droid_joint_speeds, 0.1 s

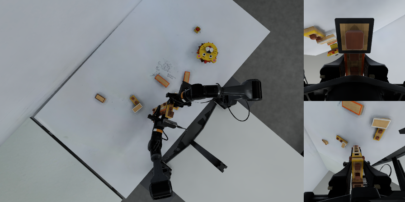R joints 42 79 -72 11 58 106, 231 -41 203, 18 50 -85, -87 -32 -37, 31. L joints -38 85 -26 35 -38 5, 248 11 115, 47 -81 -36, 87 34 37, 31. Camera 284 52 1340, 3 -3 -100, -75 -66 0

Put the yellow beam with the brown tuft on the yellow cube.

[0.00, 0.00, 0.02, 0.00, -0.02, -0.01, 1.00, 0.00, 0.00, 0.00, 0.00, 0.00, 0.00, 1.00]
